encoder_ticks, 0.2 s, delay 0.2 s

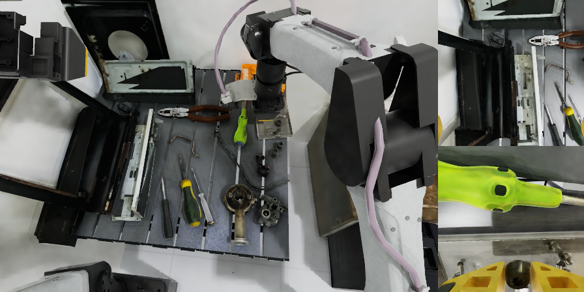R joints 24 138 116 -67 1 -74, 432 -39 30, 2 1 -100, 99 14 2, 15. L joints 14 78 99 -83 6 11, 281 281 322, 48 2 -88, 2 -100 -1, 94. Camera 55 2 558, 46 10 -88, 11 -99 -6
2322,3622,3373,1285,2057,1209,15,2204,2934,3171,1104,2119,2176,94

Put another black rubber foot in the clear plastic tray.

2321,3643,3360,1292,2057,1208,10,2204,2934,3171,1104,2119,2176,94
